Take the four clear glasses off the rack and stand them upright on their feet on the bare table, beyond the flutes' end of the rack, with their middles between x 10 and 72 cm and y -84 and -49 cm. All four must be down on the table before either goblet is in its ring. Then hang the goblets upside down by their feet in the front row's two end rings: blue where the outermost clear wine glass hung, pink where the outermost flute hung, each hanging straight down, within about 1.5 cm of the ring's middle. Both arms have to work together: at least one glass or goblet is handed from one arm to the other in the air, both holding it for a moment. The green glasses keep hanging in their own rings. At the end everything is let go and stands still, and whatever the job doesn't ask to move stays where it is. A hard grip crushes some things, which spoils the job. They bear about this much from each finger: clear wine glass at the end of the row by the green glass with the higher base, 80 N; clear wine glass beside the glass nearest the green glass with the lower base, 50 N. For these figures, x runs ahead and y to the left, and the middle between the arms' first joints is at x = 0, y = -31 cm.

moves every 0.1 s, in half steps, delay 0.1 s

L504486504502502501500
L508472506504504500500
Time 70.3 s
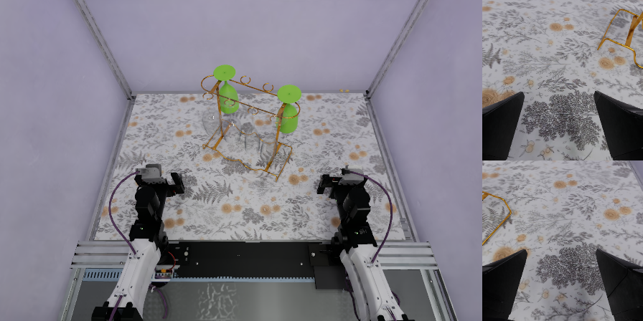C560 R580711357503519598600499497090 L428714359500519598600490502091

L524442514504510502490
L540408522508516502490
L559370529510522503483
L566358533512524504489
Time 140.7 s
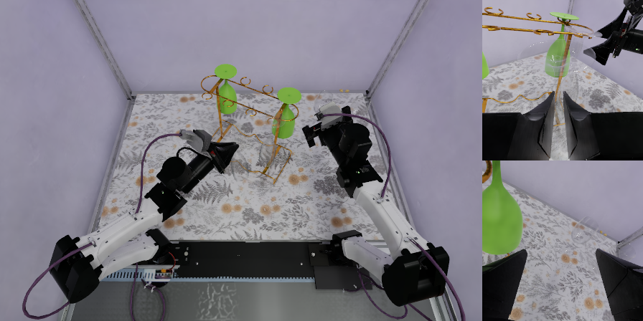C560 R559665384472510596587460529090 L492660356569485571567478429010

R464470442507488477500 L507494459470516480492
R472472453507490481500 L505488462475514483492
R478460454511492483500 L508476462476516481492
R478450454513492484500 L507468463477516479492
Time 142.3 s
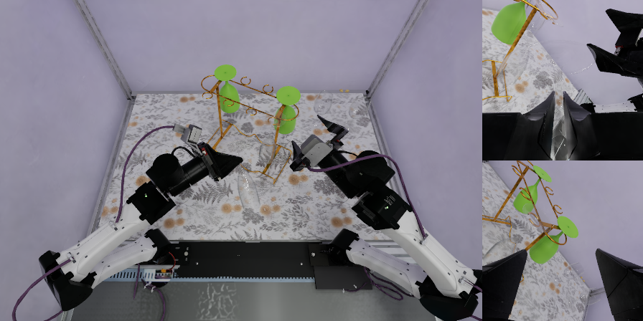C560 R537636352441493580560430539090 L496654341581498559542432440010

R472436448522486491500 L518446469472518479492
R480448459519488494500 L515450474478516482492
R482454455518488491500 L516446472476516481492
R480460450519488489500 L517442470471518481492
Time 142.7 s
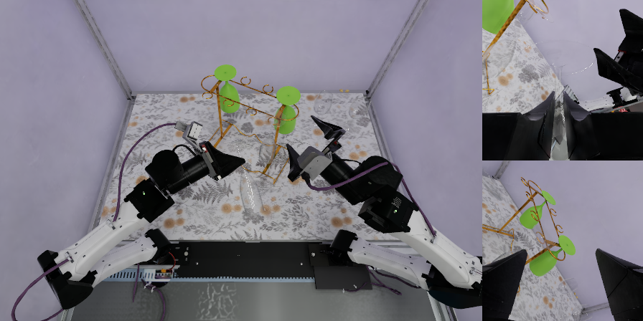C560 R532629345433488573553424537090 L497651339584500555535423447010

R476460441520484487500 L519440471470518480492
R476466428522480482500 L519432467466520479492
R487476428524482479500 L521430463462522477492
R497484447521490481500 L518440469468520479492
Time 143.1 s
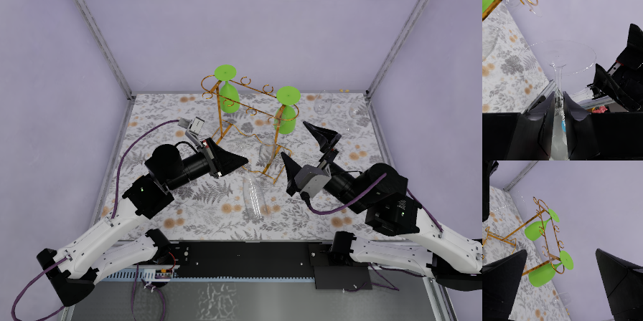C560 R525624333421487560541416536090 L500645336587502549526413457010

R501492445522488478500 L520436465464522478492
R505496445526488475500 L521432463460522478492
R506500434530482470500 L524422461454526475492
R508502430533478470500 L526412457453526472492
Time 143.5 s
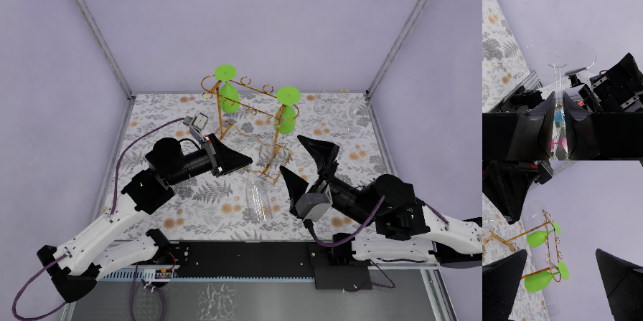C560 R522624321412490547526408530090 L503640333591503542516405473010

R513506442536482469500 L522418460454526475492
R515510452537486471500 L519428462460524478492
R513508469529492479500 L512440470469520482492
R512508479527496482500 L510456476475516488492
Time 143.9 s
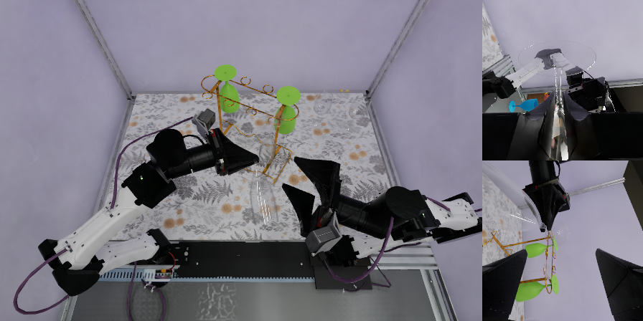C560 R522625310405495531511402516090 L506632329594502533506401491010

R510508485523498485500 L508466479480512490492
R508508484521496486500 L506470483484510492492
R506506487514496489500 L504470487488508492492
R504508496511500492500 L502468487493508492492
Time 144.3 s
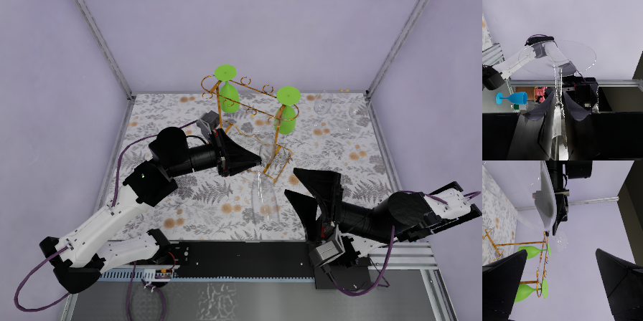C560 R522626306404498527503400506090 L507632328595504530504400500010

R501506498507502495500 L501468489497506492492
R497508496507500495500 L501466489500506491492
R492512494507500495500 L500466491502504492492
R489514495505500494500 L500466491502504492492
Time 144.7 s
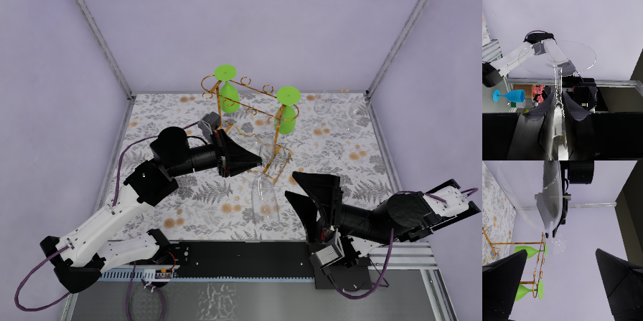C560 R522626306404499526502400502090 L507633328596505529504400502010

R489514495503500495500 L500466491502504492492
R489516495 L500466491502504492492
R489516495 L500466491502504492492
R489516495 L500466491504504493492
R489516495 L500466491504504493492
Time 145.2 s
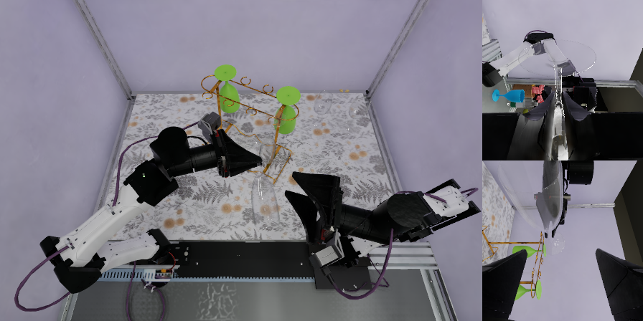C560 R522626306404499526501400501090 L508632328596504529504400502010

R489516495 L500470491504504493492
R491512496 L499476493503504495492
R495508497 L499478493503504495492
L499478493503504495492
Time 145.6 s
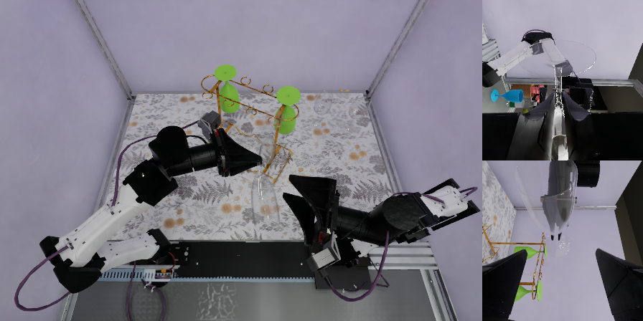C560 R520628305403501525499400500090 L507631327596504528503400501010

R503500504 L500478496503504495492
R503500504 L500478496
R503500504 L500478496
R503500504 L500478496
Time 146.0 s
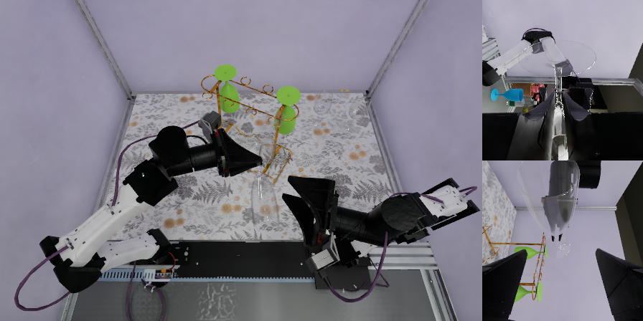C560 R520628305403501525499400500090 L508631327596504527503400502010

R503498504 L500476496
R503498504 L500476496
R503498504 L500476496
R503498504 L500476496
R503498504 L500476496
R503498504 L500476496
L500476496
L500476496
L500478496
L499482497
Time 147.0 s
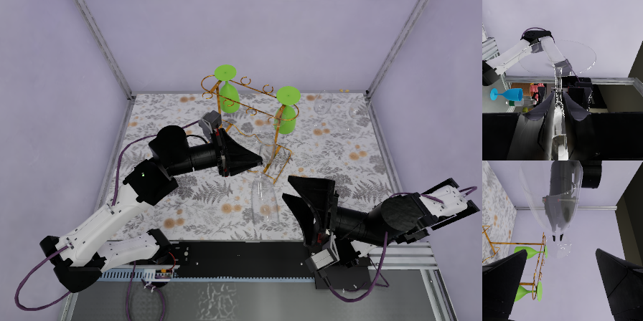C560 R520628305403501526499400500090 L508630327596503527503400501010

L499482497
L499484497
L499486497
L499486497
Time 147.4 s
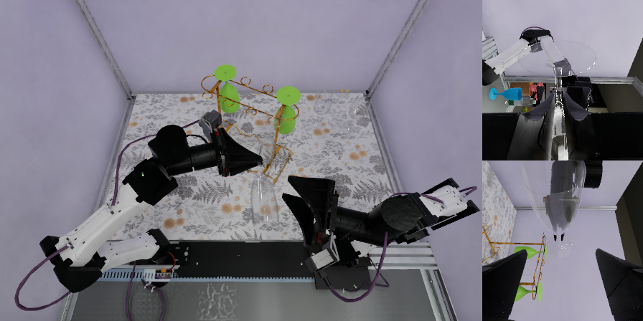C560 R520628305403501526499400500090 L508630327596503526503400501010

L499486497
R490498497 L499486497
R478498496 L499486497
R459498493 L499488497
R442498491 L499488497
R436498488 L501492498
R436496486500494504500 L501492498
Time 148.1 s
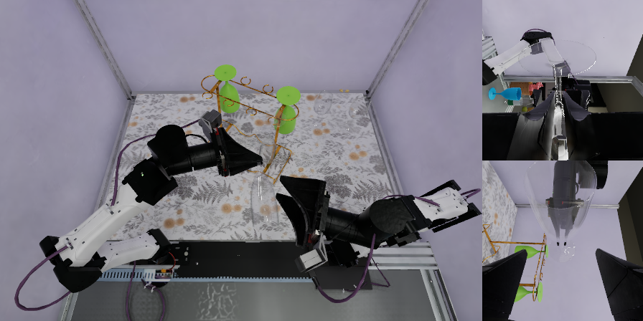C560 R514630305404504529496400500090 L508629326596502526502400501010

R444492488499492506500 L500492500
R449490490499492506500 L499492502
R458492490499494506500 L499494502
R464492491499494506500 L500494500
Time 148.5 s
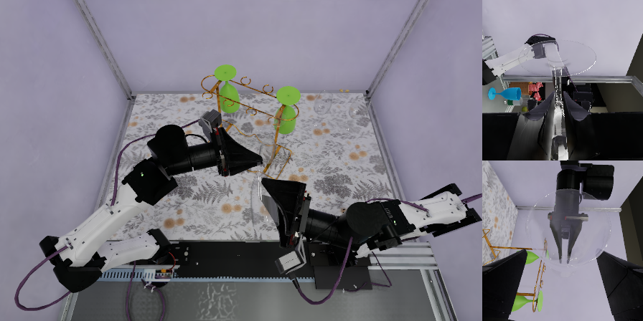C560 R506631304404504529495400500090 L508629326597502526502400501010

R478488491499494506473 L500494500
R489486495499494506473 L500494500
R496486496499494506481 L500494500
R497490496500494504500 L500494500
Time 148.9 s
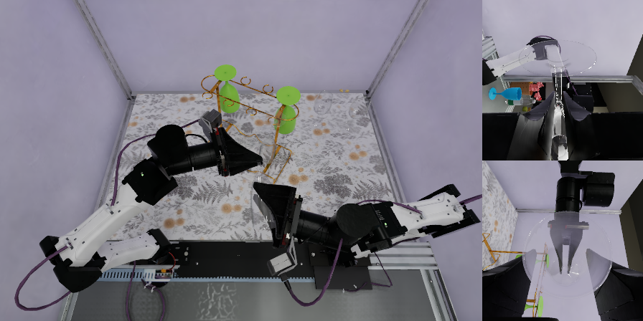C560 R503631304404503528496400500064 L508629326597502526502400501010

R497490496500496504500 L500494500
R497490496500496504500 L500494500
R499490497 L500494500
R499492497500496504476 L500494500
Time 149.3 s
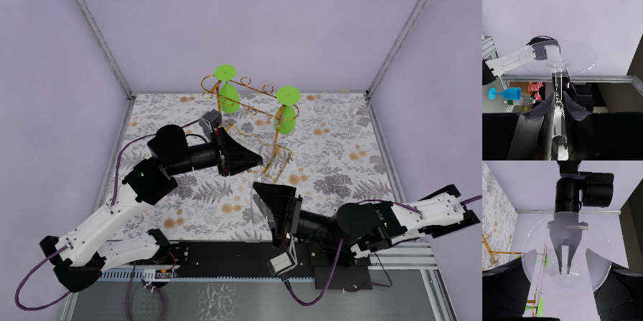C560 R503631304404503528497400500064 L508629326597502526502400501010

R499492497500496504476 L500494500
R499496497501496503483 L500494500
R497500496500496500488 L498494499
R497500496500496500488 L498494499
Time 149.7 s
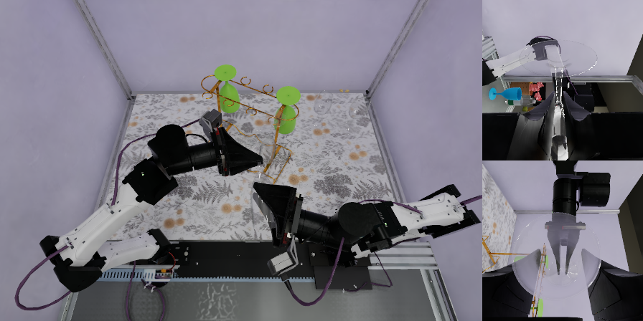C560 R503630304404502528499400501053 L508629326597502526502400500010

R497500496502496501488 L498494499
R497500496 L498494499499498497532
L498494499499498497532
L498494499501498498528
R499496497
R499496497 L497502501
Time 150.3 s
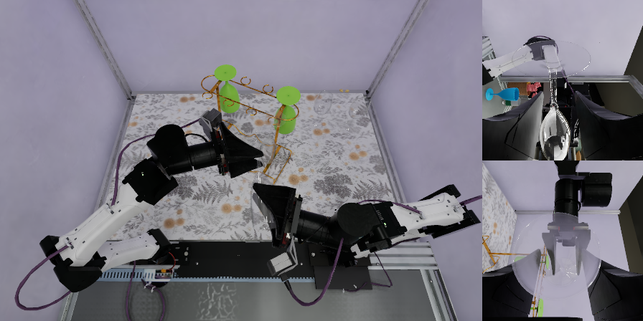C560 R503630304404502527498400500053 L508628326597500526500400501041

R499496497 L498504504
R499496497 L498506504
R515496501 L481506502
R530496502 L466506501
R556498512499502502490 L438514498504498506500
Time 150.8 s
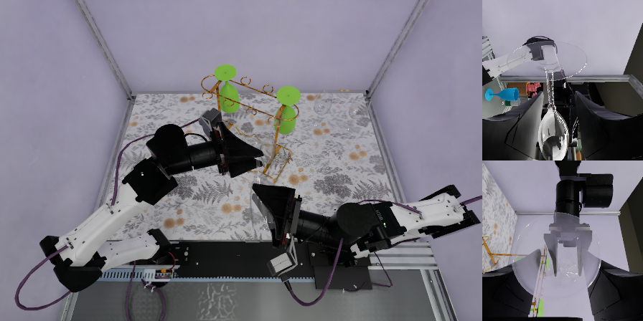C560 R503631304404502527498400500053 L507627326597499526499400500041

R577500525497506501490 L417524497506496510500
R570502526497508501490 L428538493505498512500
R560510546494518504490 L445562495512498521500
R549518563488528505490 L462586505515498528500
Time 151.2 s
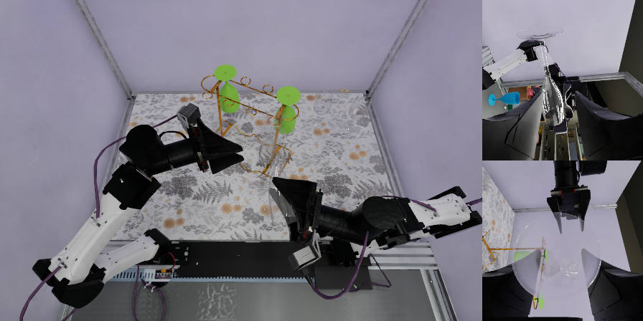C560 R516627307404496528505400503053 L494623326595494530497400491041

R532526561488530501490 L469590518514496529500
R540514572485534508490 L471592523522492531500
R547502572483534516490 L472586520529492532500
R541500561486528515490 L479574514524494528500
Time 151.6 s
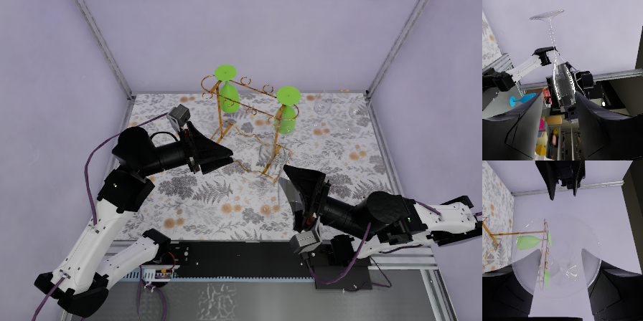C560 R521631318411497545507401508053 L490629329594499534507402479041

R542496559485528521490 L484576519528494529500
R541492556485528526490 L487580527529492532500
R533492546488522525490 L489578526521492529500
R539492551487526527490 L495580533525490530500
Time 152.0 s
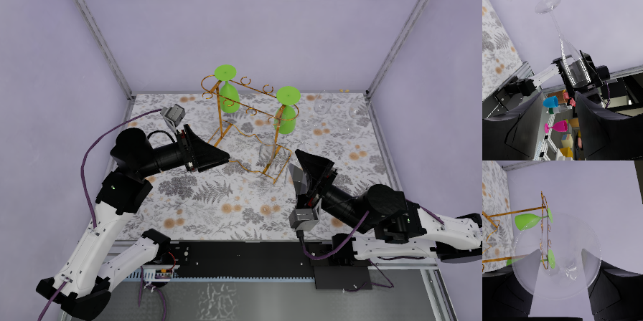C560 R528632329421495561516402512053 L488634331593502536516409463041

R541492552487524531490 L498584539529488532500
R533490541489518526490 L500576536521488529500
R539496546488522530490 L505578543525486530500
R538500546487520531490 L513578546529486532500
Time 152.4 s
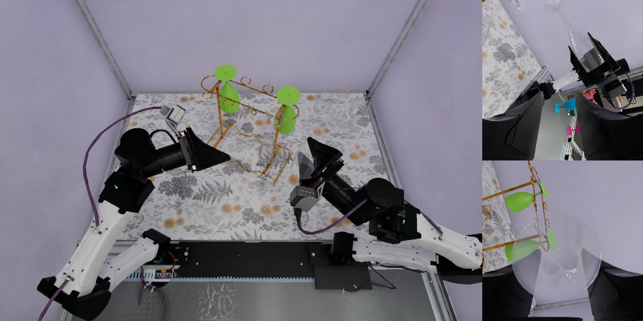C560 R534633337432492573528405515053 L488638334592504540525417451041

R529500537488516528490 L512574544523488529500
R536506545486520529490 L515574550528486529500
R536510545485518530490 L517570555532484529500
R526510538488514528490 L515562546529486528500
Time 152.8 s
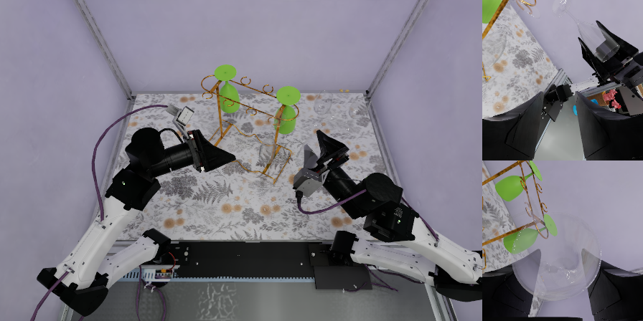C560 R541636344444490582540410517053 L491644339589508544536427441041

R531522545486518529490 L518562549530484529500
R527526545485516530490 L518558554535482529500
R522522540487512527490 L515556550531484527500
R530528546484516528490 L521558553532484529500
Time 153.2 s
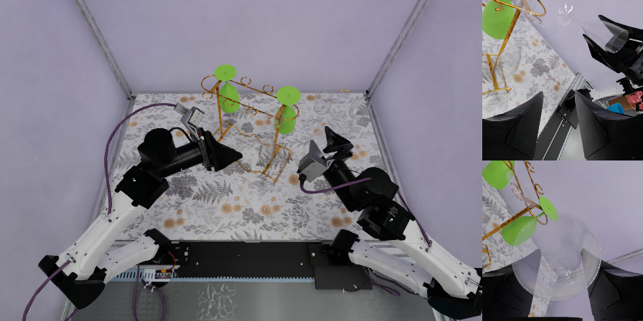C560 R549641352458492590553417517053 L496647343587508548543441432041

R528532547483514530490 L521558557535484529500
R524528541486512529490 L517554551531484527500
R531532545484514528490 L519556552533486528500
R533532546485514530490 L519554552534484530500
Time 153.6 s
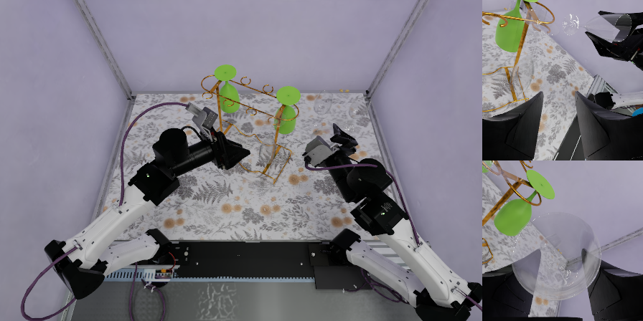C560 R555647359468497595563425518053 L500651348584509553551456426041

R532528543488514528490 L516550548533486528500
R539530546488516528490 L521554548532486529500
R538530546488516528490 L519554552534484530500
R540524545490516529490 L521550548533486528500
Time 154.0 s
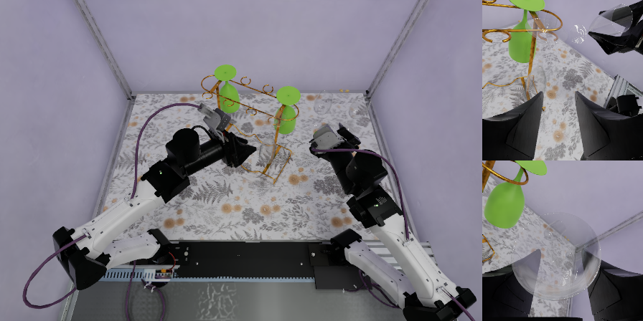C560 R563654366480502598573434516053 L504654354581507558557473423041

R546524547492518530490 L523550547531486527500
R547524548492518530490 L521548548532486525500
R545518545493518528490 L520544546530486521500
R550514547495518529490 L518534540525488517500
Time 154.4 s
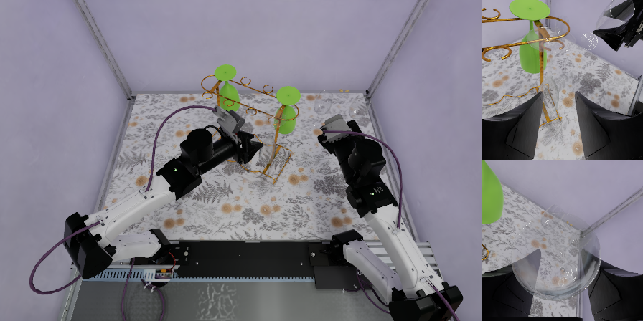C560 R572660374494509599583445510053 L510657360579505561561490422041

R551506550496520530490 L515524537521490511500
R551494546501518530490 L512516530517490506500
R554484549503520530490 L505516521511492505500
R555472552506518532490 L498518513506494505500
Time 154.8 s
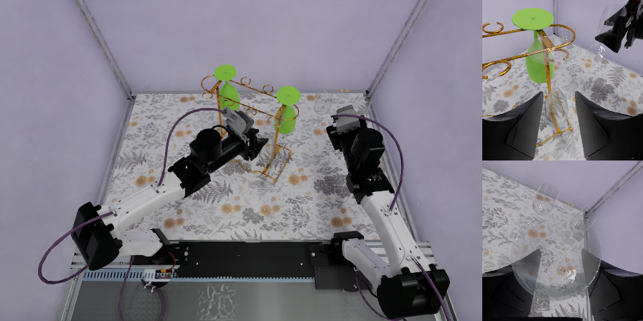C560 R582670381505521598590456505053 L513657364577500563563497423041

R552460548510518530490 L494520508504494506500
R554468549510518530490 L492524507501494507500
R552484548508518529490 L493528505500496509500
R552492548505518527490 L493530505499496511500
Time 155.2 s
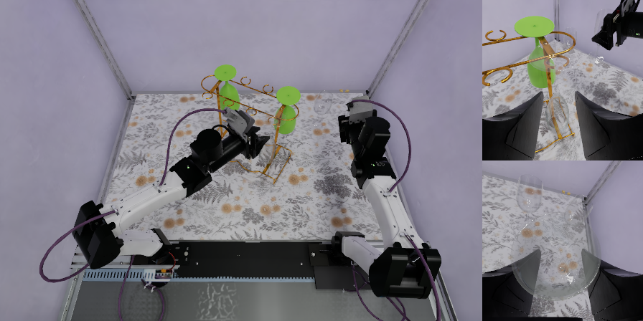C560 R592673387514525596595468494053 L513655364577498564564498423041

R556498548504518529490 L493532505499496511500
R559498547506518528490 L494532504499496511500
R560500546506518528490 L494532504497496510500
R559508543507518526490 L494532504497496510500
